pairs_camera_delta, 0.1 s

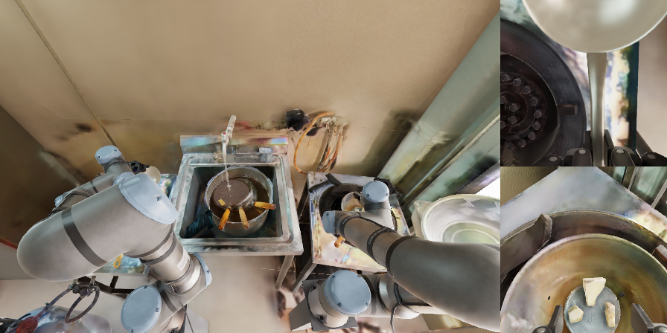R 539 182 974, 39 32 86, 63 59 -51, 65. L -499 160 978, 0 66 75, 100 3 -3, 13. Camera 951, -1 -65 -76

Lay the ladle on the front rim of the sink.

R: position x=+0 y=+0 z=+0 grip=+1 | L: position x=+42 y=-8 z=+1 rotation rx=+0.1 ry=+4.2 rz=+4.9 grip=-13
